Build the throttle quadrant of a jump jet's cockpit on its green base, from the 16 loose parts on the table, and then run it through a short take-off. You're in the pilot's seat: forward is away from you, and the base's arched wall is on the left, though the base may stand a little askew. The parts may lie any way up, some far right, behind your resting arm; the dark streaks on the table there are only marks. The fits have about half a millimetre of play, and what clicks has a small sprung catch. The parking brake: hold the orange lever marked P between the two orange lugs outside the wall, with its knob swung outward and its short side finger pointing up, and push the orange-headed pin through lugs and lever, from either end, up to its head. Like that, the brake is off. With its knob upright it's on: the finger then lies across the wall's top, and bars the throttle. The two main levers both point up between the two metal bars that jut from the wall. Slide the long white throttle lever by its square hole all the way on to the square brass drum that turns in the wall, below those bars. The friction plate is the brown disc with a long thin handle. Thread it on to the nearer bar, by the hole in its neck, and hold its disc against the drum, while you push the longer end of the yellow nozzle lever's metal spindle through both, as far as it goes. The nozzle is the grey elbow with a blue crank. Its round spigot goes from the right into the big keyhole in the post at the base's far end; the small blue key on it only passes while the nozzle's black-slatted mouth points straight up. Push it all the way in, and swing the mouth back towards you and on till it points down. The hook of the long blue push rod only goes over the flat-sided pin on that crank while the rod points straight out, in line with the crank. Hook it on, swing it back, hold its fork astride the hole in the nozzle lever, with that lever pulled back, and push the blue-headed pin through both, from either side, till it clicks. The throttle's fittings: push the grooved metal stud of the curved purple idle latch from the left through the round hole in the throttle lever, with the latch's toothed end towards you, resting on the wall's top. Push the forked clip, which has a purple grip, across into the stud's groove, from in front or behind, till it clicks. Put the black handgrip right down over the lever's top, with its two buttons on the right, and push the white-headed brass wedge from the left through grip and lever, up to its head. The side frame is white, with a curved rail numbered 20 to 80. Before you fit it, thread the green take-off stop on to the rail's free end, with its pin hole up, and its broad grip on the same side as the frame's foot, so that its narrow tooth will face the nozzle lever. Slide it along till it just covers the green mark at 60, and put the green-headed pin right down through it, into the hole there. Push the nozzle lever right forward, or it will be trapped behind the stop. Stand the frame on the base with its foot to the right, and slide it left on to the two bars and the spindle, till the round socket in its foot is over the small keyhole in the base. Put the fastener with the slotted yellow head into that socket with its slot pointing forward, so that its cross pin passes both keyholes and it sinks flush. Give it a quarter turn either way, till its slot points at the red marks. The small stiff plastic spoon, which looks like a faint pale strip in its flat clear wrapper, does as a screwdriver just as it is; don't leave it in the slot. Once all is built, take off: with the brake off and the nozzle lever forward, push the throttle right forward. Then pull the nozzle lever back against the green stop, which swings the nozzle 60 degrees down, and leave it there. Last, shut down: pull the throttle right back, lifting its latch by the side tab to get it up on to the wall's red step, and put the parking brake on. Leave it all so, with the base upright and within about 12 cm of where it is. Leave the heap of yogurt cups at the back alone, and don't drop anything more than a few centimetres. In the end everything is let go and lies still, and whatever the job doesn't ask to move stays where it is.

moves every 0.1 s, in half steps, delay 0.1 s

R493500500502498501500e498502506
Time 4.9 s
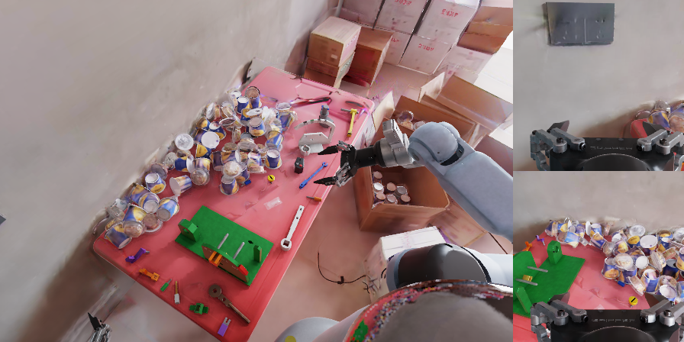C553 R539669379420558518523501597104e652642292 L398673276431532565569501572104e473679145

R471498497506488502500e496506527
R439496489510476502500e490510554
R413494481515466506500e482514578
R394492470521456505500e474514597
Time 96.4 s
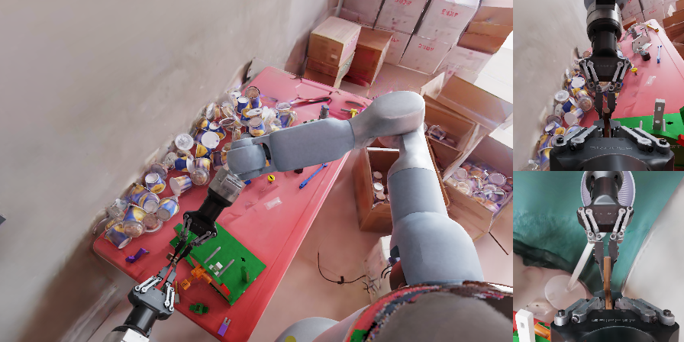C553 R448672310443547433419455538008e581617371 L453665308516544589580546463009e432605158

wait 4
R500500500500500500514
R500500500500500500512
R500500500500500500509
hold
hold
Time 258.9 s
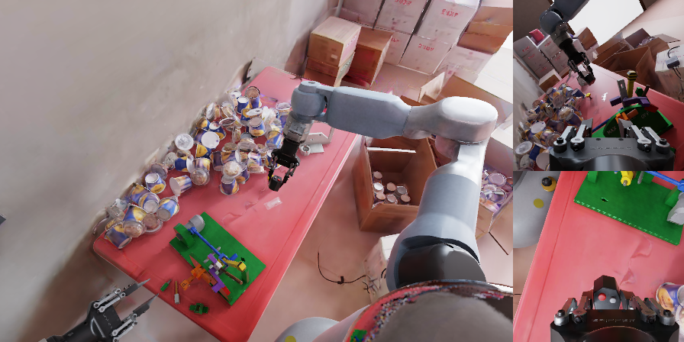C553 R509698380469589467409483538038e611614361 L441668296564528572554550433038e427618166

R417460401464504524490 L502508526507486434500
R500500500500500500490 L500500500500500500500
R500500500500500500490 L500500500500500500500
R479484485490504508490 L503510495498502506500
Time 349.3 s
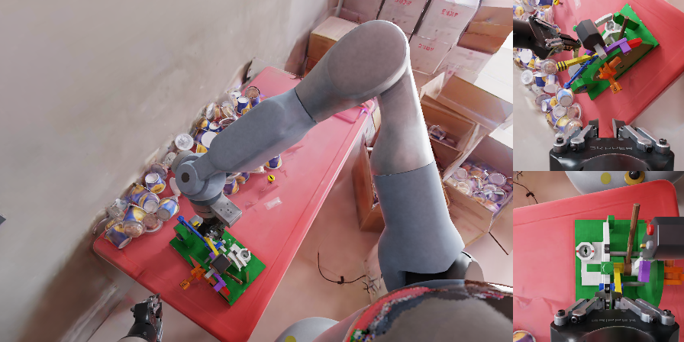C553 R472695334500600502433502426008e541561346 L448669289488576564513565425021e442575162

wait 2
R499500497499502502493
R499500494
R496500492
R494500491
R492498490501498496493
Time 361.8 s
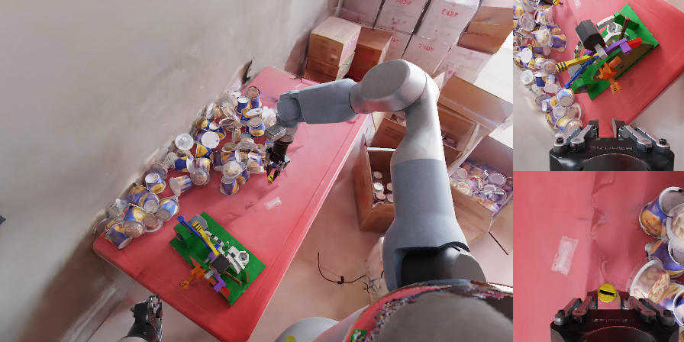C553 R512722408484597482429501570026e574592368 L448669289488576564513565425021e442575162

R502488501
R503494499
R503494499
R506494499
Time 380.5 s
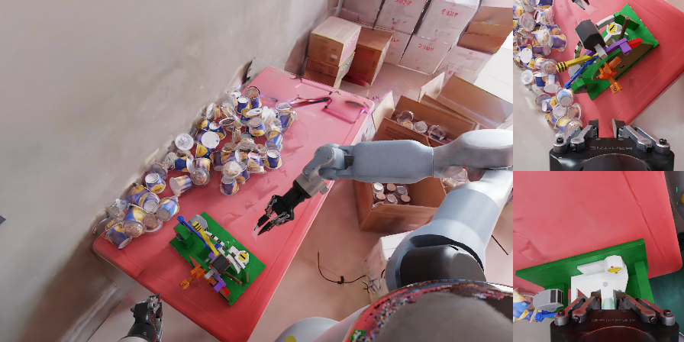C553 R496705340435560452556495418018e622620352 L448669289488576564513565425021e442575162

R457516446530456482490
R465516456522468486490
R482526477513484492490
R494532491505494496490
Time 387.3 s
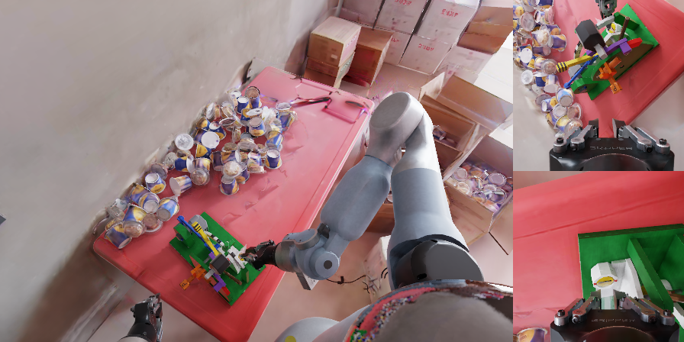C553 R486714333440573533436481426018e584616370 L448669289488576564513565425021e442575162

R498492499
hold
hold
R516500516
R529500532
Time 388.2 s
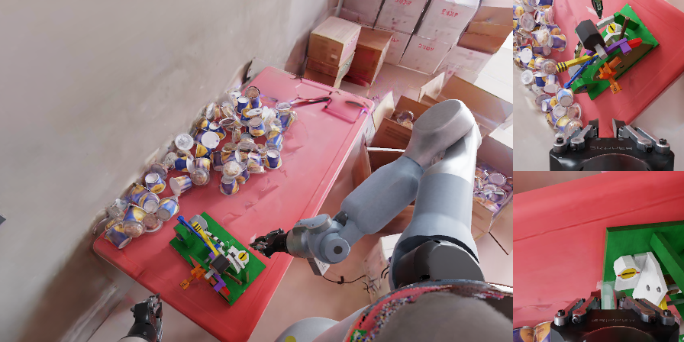C553 R496714342441575531434477429018e611616361 L448669289488576564513565425021e442575162

R510502546459534503490
R504502547451542505490
R499502548449546504490
R495502545447546502490
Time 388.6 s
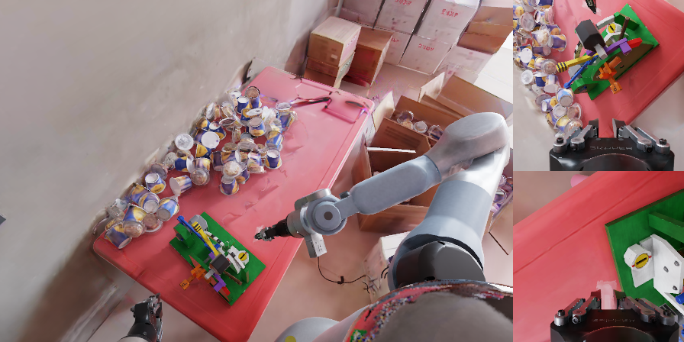C553 R498716348448583517418456463018e621618354 L448669289488576564513565425021e442575162

R491504545447544502490
R491506545447546502490
R490508542447546502490
R490508539447544502490
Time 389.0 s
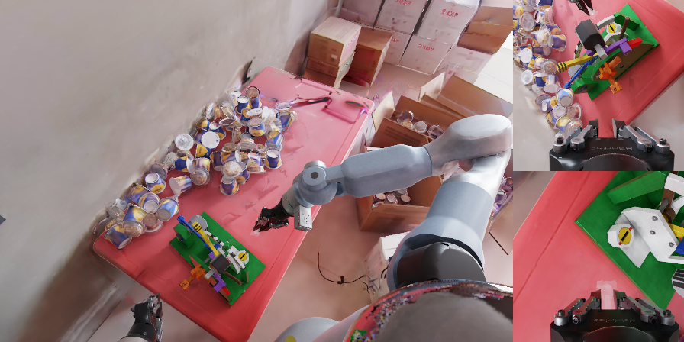C553 R496717354449586498414450512018e621618354 L448669289488576564513565425021e442575162

R492510540448546501490
R490512542447546500490
R490514539447544500490
R493518541447544500490
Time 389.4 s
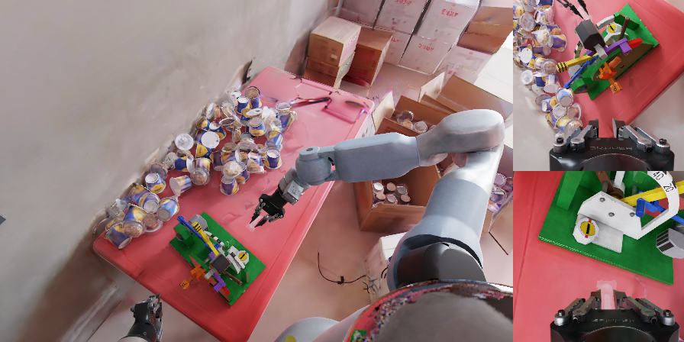C553 R494719360444581480427464557018e617617357 L448669289488576564513565425021e442575162

R496520541445544498490
R496522544445546498490
R499522543455538498490
R503522538465530498490
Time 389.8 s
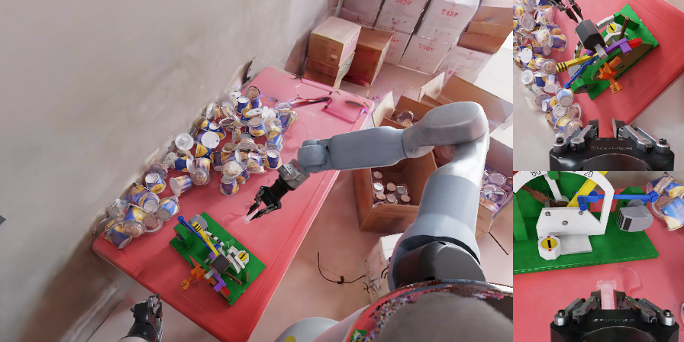C553 R491721367435570468450493586018e610615361 L448669289488576564513565425021e442575162

R502524526481516499490
R506530512494504498490e471494514
R505532503
R502528504
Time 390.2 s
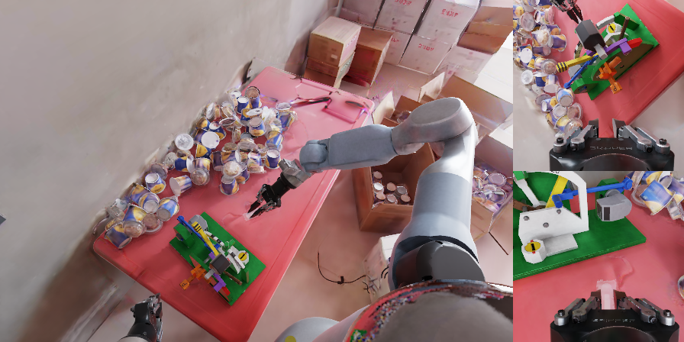C553 R492726370433567467456501590018e605615364 L448669289488576564513565425021e442575162

R502518501
R503510499
hold
hold
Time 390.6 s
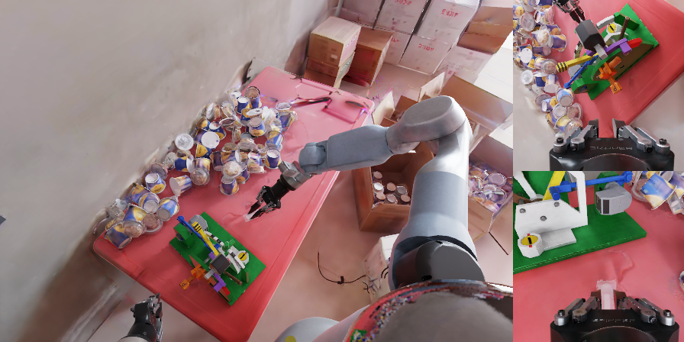C553 R492728370433567467456501590018e603615365 L448669289488576564513565425021e442575162

hold
hold
R501500498500500500514
R501500498500500500509
R500500500500500500506
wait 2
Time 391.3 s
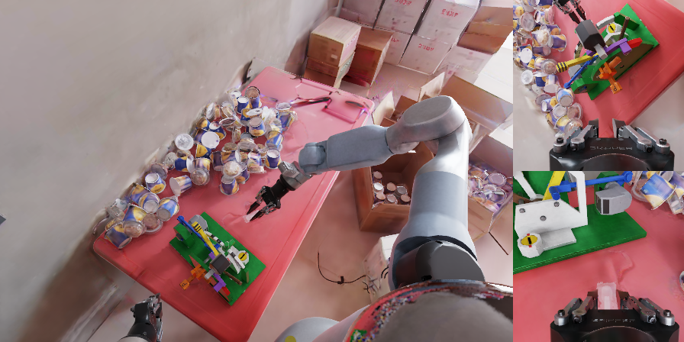C553 R492728370433567467456501590026e603615364 L448669289488576564513565425021e442575162

hold
R515488506
R528474512
R527470517
R521470515
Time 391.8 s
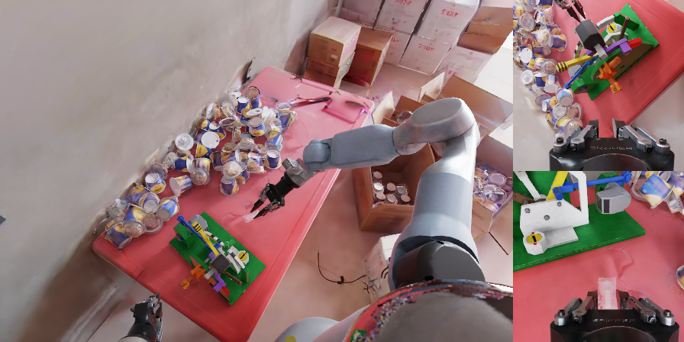C553 R496725372434567467456501590026e607615363 L448669289488576564513565425021e442575162

R512480508
R502492504
R498496499
R499498497
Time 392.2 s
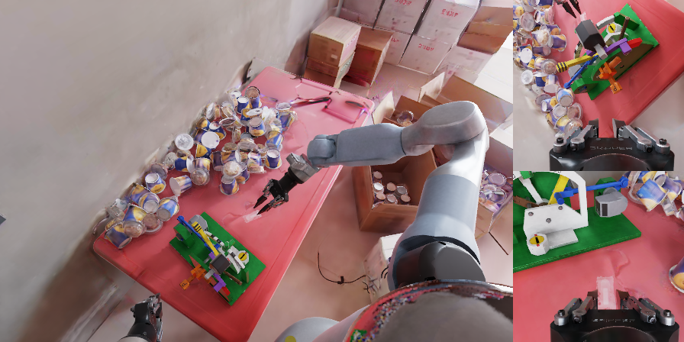C553 R498723373433567467456501590026e611615361 L448669289488576564513565425021e442575162

hold
hold
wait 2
R498486479498500499474
R494474457496500499474
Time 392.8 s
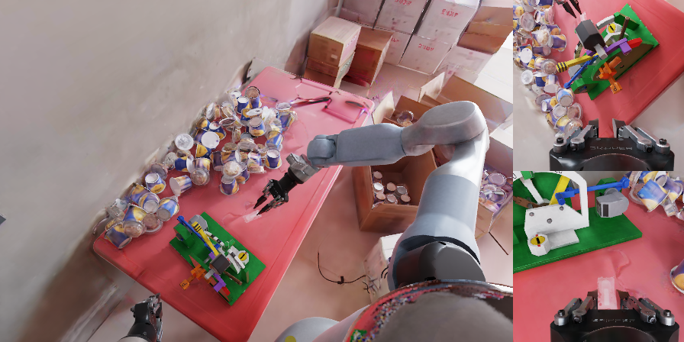C553 R498722372434568467457501590016e613616359 L448669289488576564513565425021e442575162

R485448419491500499484
R482432395488500496500
R478414378486500500500
R480412371484500499500
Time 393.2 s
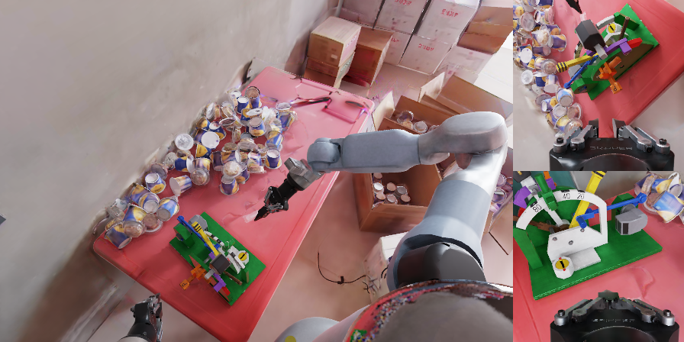C553 R496711354435567463459510591000e622619353 L448669289488576564513565425021e442575162

R481410370482500497500
R480410371482500497500
R481414373482500497500
R481416373481500496500
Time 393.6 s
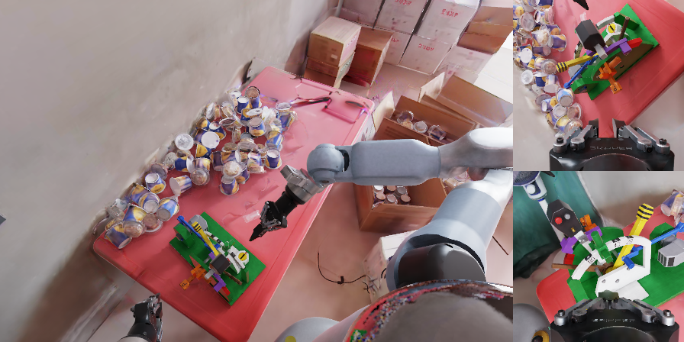C553 R492694329437564456462524589000e628622348 L448669289488576564513565425021e442575162

R478424380480500494500
R477432386482500495500
R472454410483500496500
R470474431486500495500
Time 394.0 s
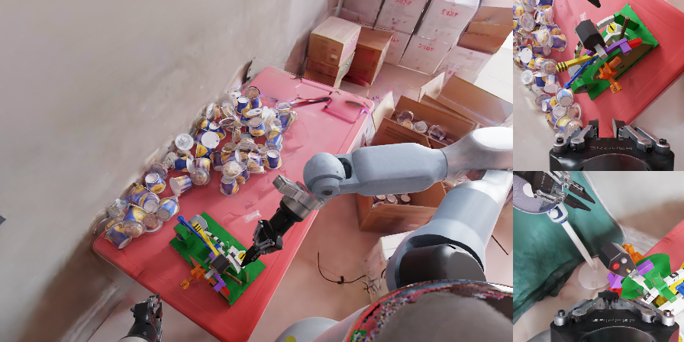C553 R487680307438559448465538585000e625621350 L448669289488576564513565425021e442575162

R473502472492500497500
R477520498
R479530517
R483528517
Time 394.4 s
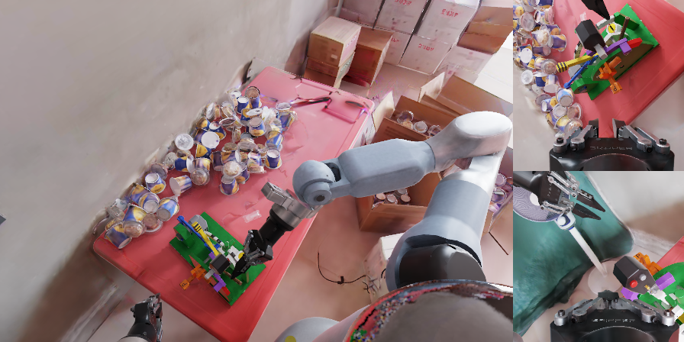C553 R482682304439558446465541584000e619617356 L448669289488576564513565425021e442575162

R492518512
R498508503
hold
hold
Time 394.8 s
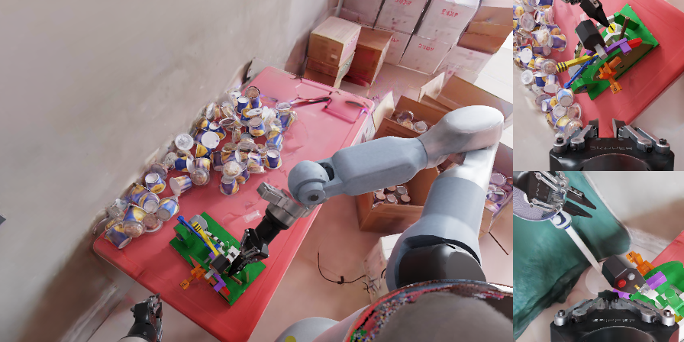C553 R481684306439558446465541584000e614615359 L448669289488576564513565425021e442575162

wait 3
R486494513498500496500
R473486525495500494500
R461480539493500493500
R458480544492502490500
R455482547491502489500
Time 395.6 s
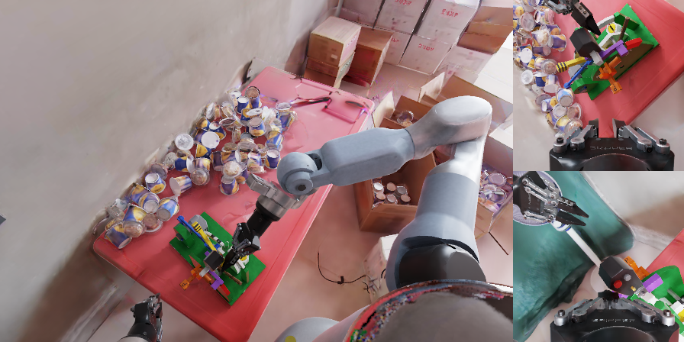C553 R475681310443559442468549581000e606611363 L448669289488576564513565425021e442575162

R455484547491500489500
R453492550492500490500e429452521
R453496550492502490500e425448516
R455502551491502489500
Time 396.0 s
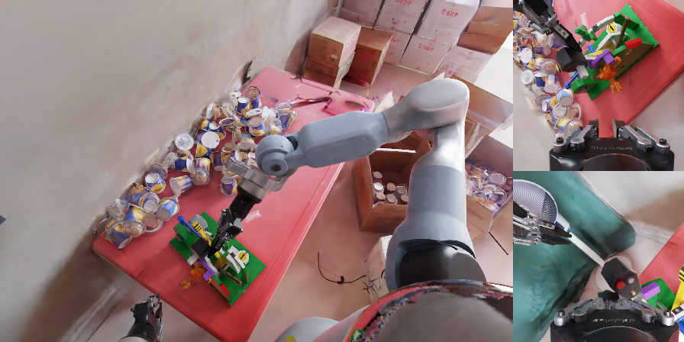C553 R466679318449558437472558577000e592604367 L448669289488576564513565425021e442575162

R454506549491502489500
R456514550492502487500
R458516546492502487500e411460502
R462516541492502490500e415458497
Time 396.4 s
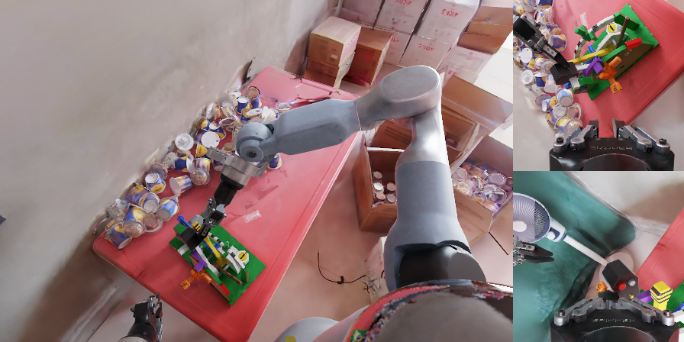C553 R458681325454557432478566571000e578598369 L448669289488576564513565425021e442575162

R468518539494502491500
R482510526496502495500
R496506512e484492499
Re494492498
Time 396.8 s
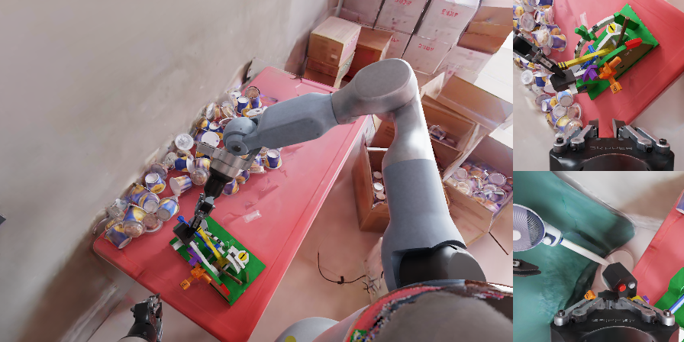C553 R454683330455557431481569570000e567594369 L448669289488576564513565425021e442575162

hold
hold
hold
R496500502
R495504504
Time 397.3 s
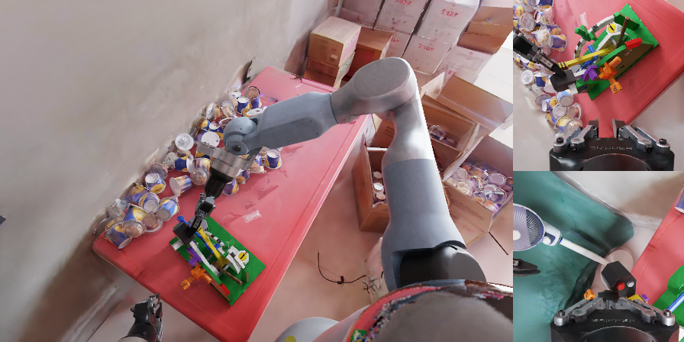C553 R454683331455557431481569570000e566592368 L448669289488576564513565425021e442575162

R495506504e476480493
R495506504e472474491
R497506508
R497502508
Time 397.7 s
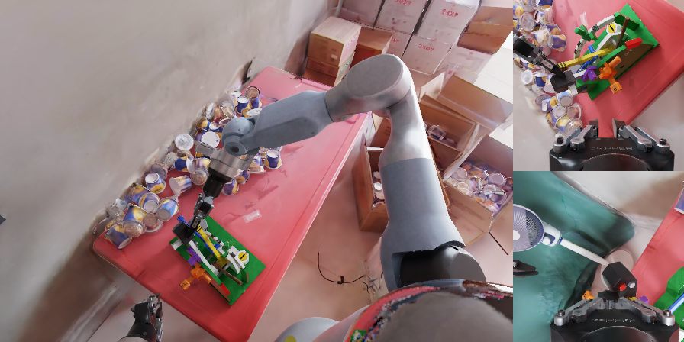C553 R453684331456557431481569570000e562590367 L448669289488576564513565425021e442575162

R497502505e487486494
R498502503e487488494
R500500500500500500500
hold
